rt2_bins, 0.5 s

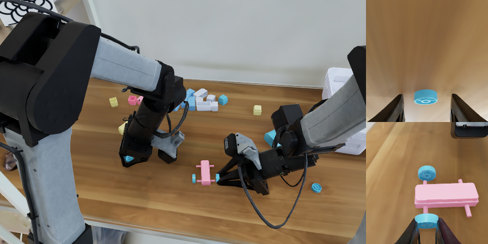R 230 -26 13, -10 87 -48, 99 11 -1, 17. L 270 204 16, -7 47 -88, -99 -11 2, 43. Camera -108 -13 554, 67 13 -73, 13 -99 -6

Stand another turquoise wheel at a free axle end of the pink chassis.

0 128 128 128 128 128 130 167 128 128 128 128 128 128 226
